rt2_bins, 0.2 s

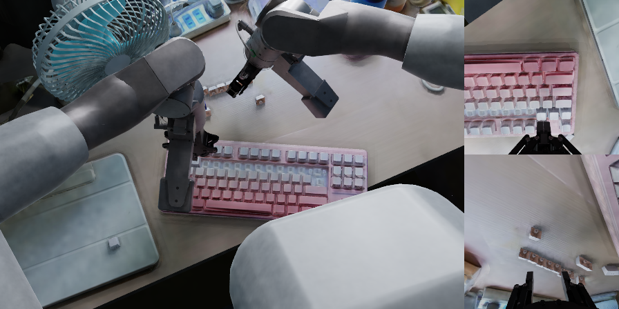R 509 -121 65, 26 17 -95, -52 85 1, 38. L 407 9 64, 0 0 -100, 45 89 0, 0. Camera 33 87 986, 35 -14 -93, -37 -93 0

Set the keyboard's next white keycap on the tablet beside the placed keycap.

0 128 128 128 128 128 128 121 128 127 127 128 128 128 255
